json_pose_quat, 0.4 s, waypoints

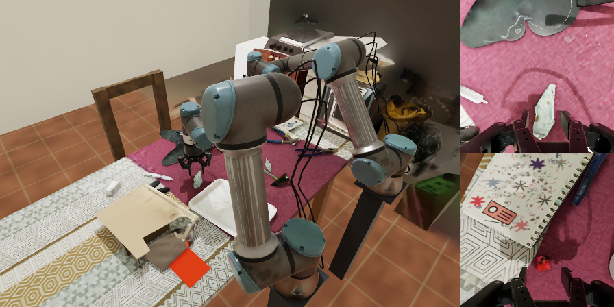R 747 -269 58, 0 0 -100, -51 86 0, 54. L 556 265 48, 0 -1 -100, -54 -84 1, 51. Camera -199 759 875, 57 -52 -63, -67 -74 0
{"right": {"position": [0.747, -0.269, 0.058], "rotation": [0.002, -0.264, 0.965, -0.001], "gripper": 0.054}, "left": {"position": [0.556, 0.265, 0.048], "rotation": [0.004, 0.960, -0.279, -0.001], "gripper": 0.051}}

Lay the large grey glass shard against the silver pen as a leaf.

{"left": {"position": [0.556, 0.262, 0.019], "rotation": [0.004, 0.960, -0.280, -0.001], "gripper": 0.047}}
